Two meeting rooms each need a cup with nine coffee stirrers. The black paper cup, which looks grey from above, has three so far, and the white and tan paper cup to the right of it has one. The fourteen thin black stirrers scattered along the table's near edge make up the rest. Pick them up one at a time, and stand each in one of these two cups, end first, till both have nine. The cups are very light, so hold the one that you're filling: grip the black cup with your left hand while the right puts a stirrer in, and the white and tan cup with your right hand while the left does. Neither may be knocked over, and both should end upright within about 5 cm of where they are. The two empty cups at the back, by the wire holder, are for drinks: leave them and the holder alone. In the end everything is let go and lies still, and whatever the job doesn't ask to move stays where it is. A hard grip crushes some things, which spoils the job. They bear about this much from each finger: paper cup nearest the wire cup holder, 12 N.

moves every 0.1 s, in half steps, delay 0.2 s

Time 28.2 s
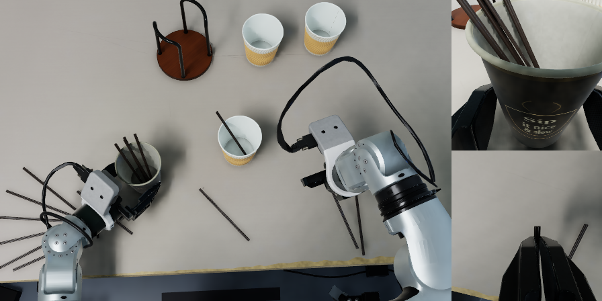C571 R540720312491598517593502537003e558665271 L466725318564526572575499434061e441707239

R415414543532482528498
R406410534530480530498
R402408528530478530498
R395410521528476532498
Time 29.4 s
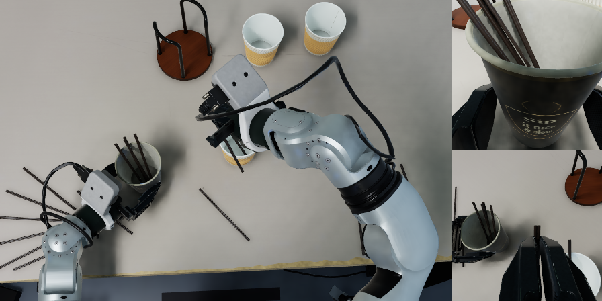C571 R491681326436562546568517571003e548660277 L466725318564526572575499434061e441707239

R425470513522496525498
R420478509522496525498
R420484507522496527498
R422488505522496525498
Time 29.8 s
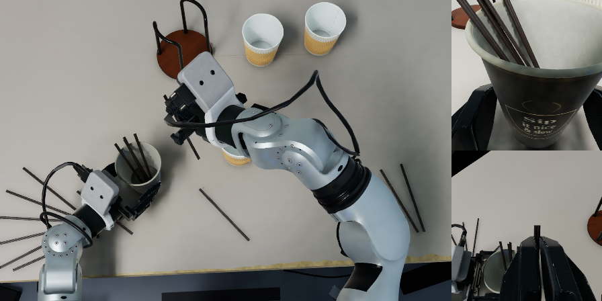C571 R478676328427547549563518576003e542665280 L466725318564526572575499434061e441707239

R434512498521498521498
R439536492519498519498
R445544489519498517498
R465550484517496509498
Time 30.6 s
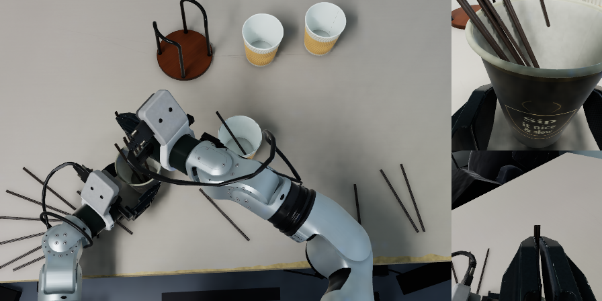C571 R461688326419525553557516580003e536682279 L466725318564526572575499434061e441707239

R499524484508496501498
R501532482508498501498
R499528482506498502498
R497520484506498502498
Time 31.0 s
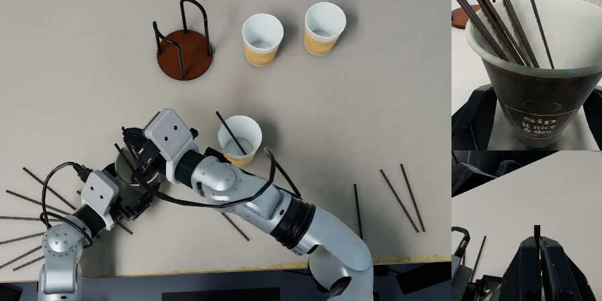C571 R462696324419524553557513581003e537688276 L466725318564526572575499434061e441707239

R497514488
R497512488
R497512486
R497512486504496502498
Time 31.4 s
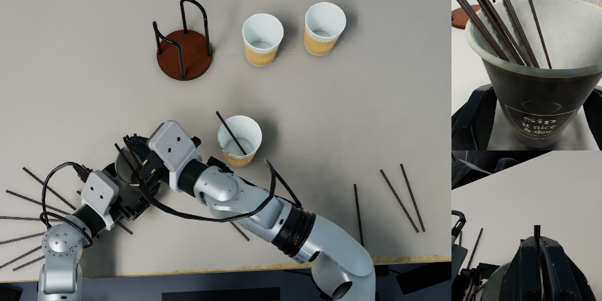C571 R462700323419523554557511581003e538690274 L466725318564526572575499434061e441707239

R497512486
R495506488
R493502490
R494500492
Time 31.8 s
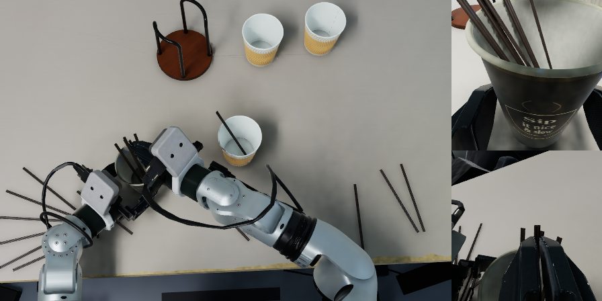C571 R463703322419523554557510582003e539692273 L466725318564526572575499434061e441707239

R493500490
R494500492
R494500492
R494496492
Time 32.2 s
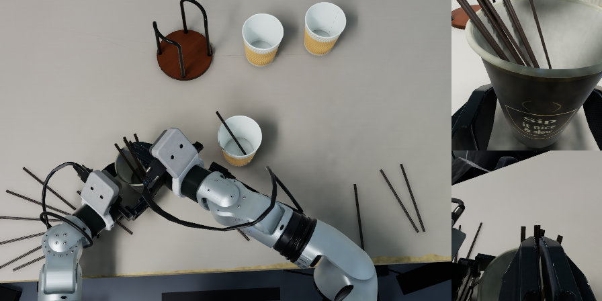C571 R463703322419522554557509582003e539692273 L466725318564526572575499434061e441707239

R496498494
R498498496
hold
hold
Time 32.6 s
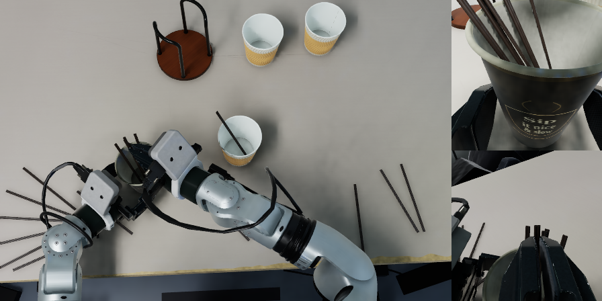C571 R463703321418522553556509582003e539692272 L466725318564526572575499434061e441707239

R498500500500500500530
R500500500500500500530
R500500500500500500522
R500500502500500500505
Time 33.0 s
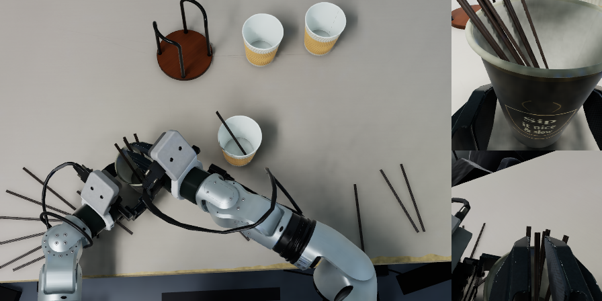C571 R462703321418521553556509583019e539692272 L466725318564526572575499434061e441707239

hold
hold
hold
R521488519496504496500
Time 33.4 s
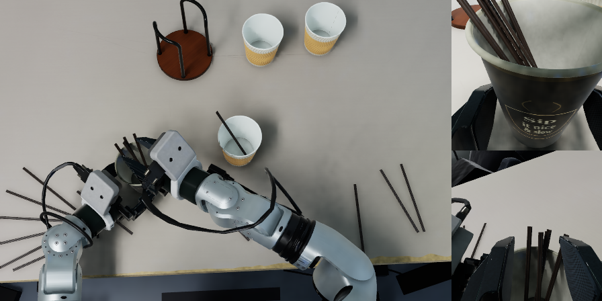C571 R462703321418522553556510583032e539692272 L466725318564526572575499434061e441707239

R542476537494510492500
R557466550489512489500
R538474534492508493500
R546484531488510493500
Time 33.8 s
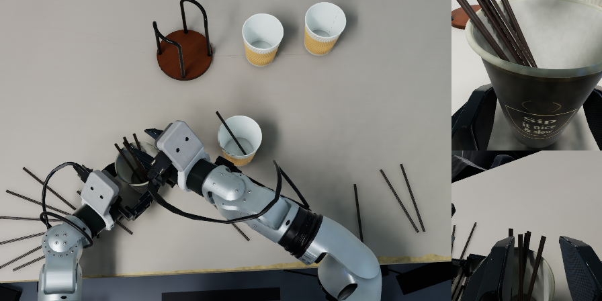C571 R467701325421525555559509580032e541690274 L466725318564526572575499434061e441707239

R558490532483512489500
R577486541481516487500
R552490529485512491500
R556496523483512491500
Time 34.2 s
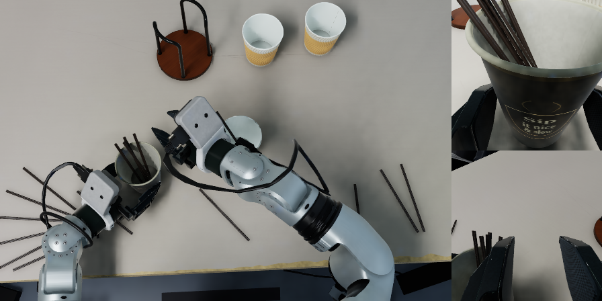C571 R476698331426534558564510576032e544684275 L466725318564526572575499434061e441707239

R566498522481514489500
R580496525479518487500
R581498519477518487500
R585500513477518485500
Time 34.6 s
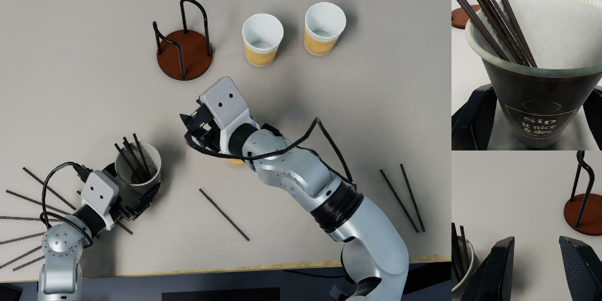C571 R487698335434545560571512569032e547679276 L466725318564526572575499434061e441707239

R583502511477518487500
R582506505477518487500
R582508499475520488500
R578506497477520487500
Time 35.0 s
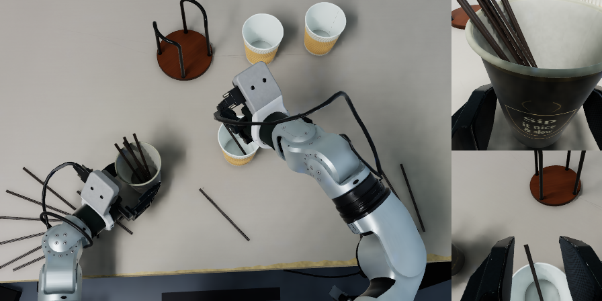C571 R501698337445558560579514559032e551674276 L466725318564526572575499434061e441707239

R578512491475520488500
R581518487475520488500
R573520485477518489500
R569526482475518488500
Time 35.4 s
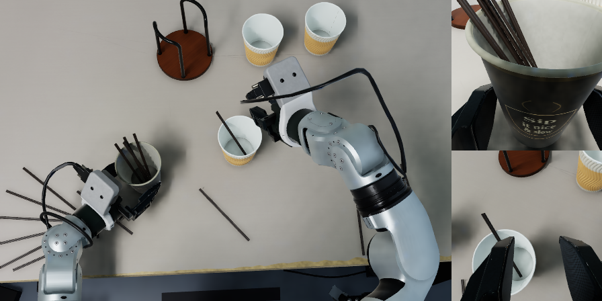C571 R514701336456570557586515549032e553670275 L466725318564526572575499434061e441707239

R569534476473518486500
R563532476475518488500
R562536472475518488500
R562540468473518488500
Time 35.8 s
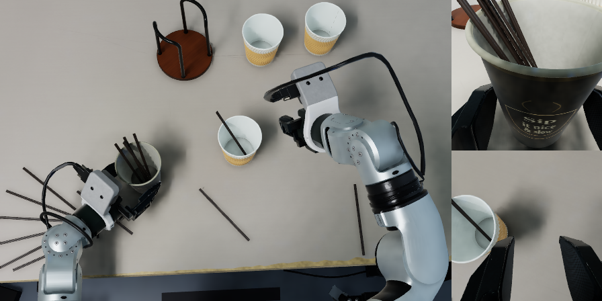C571 R526706333468581550592514537032e555668274 L466725318564526572575499434061e441707239

R558538468475516488500
R558542462473518488500
R559544458471518488500
R556540460473516488500
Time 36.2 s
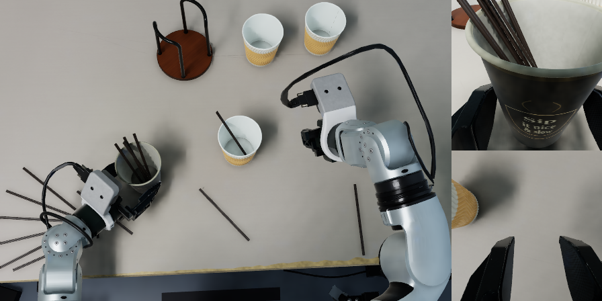C571 R535712328478589541596511527032e556668273 L466725318564526572575499434061e441707239

R557540456473516488500
R557540454473518486500
R555538456475518488500
R534522470484512493500
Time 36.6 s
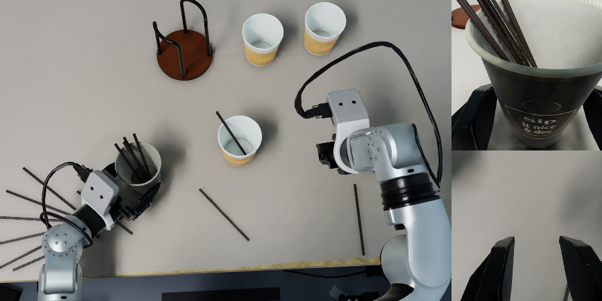C571 R543719322487595528598508518032e556669273 L466725318564526572575499434061e441707239

R528518474486508493500
R528516474486508493500e504490498
R530518472486510493500e506492498
R525514476488510495500
